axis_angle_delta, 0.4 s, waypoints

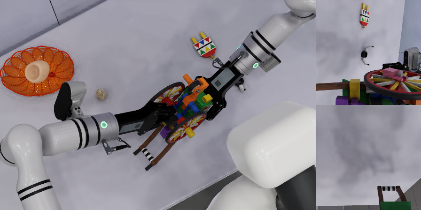R 277 -33 147, -9 86 -49, -100 -8 5, 54. L 280 32 212, -14 -87 -48, 9 -49 87, 19. Camera 14 224 1205, 28 -17 -94, -53 -85 0

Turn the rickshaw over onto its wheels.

right position: 0.1 0.0 0.2; rotation: 0.82 0.56 -0.12 0.2; gripper: 1.3
left position: 0.6 3.3 1.6; rotation: 0.96 -0.26 0.10 0.5; gripper: 1.9
